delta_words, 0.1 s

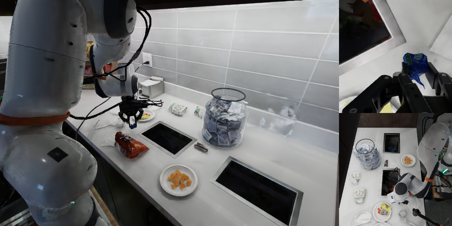R -216 527 789, -1 100 0, -95 -1 -33, 31. Camera 574, -1 50 87, 100 1 0

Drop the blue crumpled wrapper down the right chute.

R right 19 up 29 near 51 cw 4 tipright 1 close 31
